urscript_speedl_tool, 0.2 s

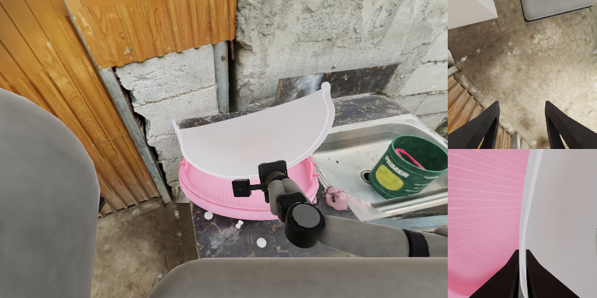R 122 516 393, -6 65 76, -15 -76 63, 6. L -333 489 236, 17 99 -4, -22 0 -97, 44. Base. Camera 663, 0 72 69, 100 1 0

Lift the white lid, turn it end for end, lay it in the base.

speedl(in_tool([0.028, -0.016, 0.079, -0.08, -0.27, 0.20]), a=5) # right
rq_move(255) # right
speedl(in_tool([0.003, 0.001, 0.000, 0.00, 0.00, 0.00]), a=5) # left
rq_move(127) # left
set_base([0.000, 0.000, 0.00])
